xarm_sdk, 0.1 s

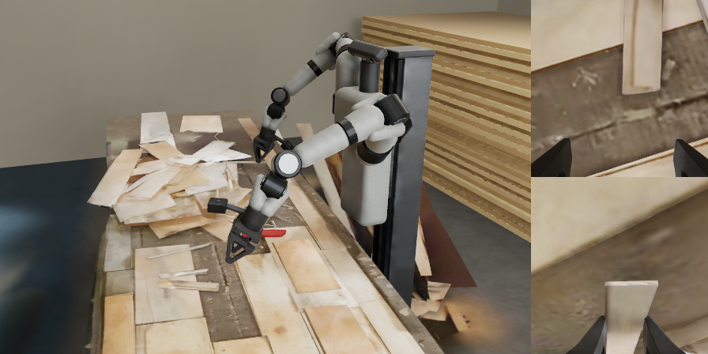R 172 -464 38, 22 -19 -96, 64 77 -1, 19. L 539 371 107, 45 -22 -87, -43 -90 0, 53. Camera 919 1637 781, -32 -88 -34, -94 34 0
right.set_servo_cartesian([172.2, -464.2, 37.8, -179.7, 17.0, 140.6])
right.set_gripper_position(181)
left.set_servo_cartesian([538.7, 371.1, 107.0, 179.9, -29.9, -25.6])
left.set_gripper_position(500)

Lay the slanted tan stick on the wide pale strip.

right.set_servo_cartesian([176.1, -462.9, 40.8, -179.9, 17.1, 140.6])
right.set_gripper_position(99)
left.set_servo_cartesian([538.8, 370.8, 107.0, 179.9, -29.9, -25.6])
left.set_gripper_position(506)
